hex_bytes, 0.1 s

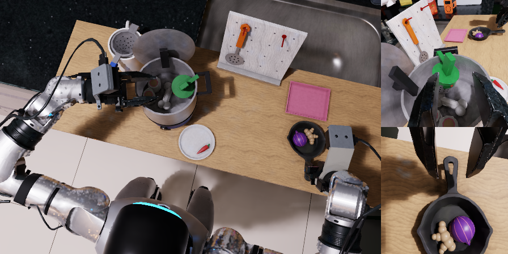R 295 780 104, 1 91 42, -100 0 3, 33. L -80 643 248, 98 18 13, 11 12 -99, 37. Camera 848, 0 97 25, 100 0 0

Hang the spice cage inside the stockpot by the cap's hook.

80080080080080080095980281C8588A973982182D
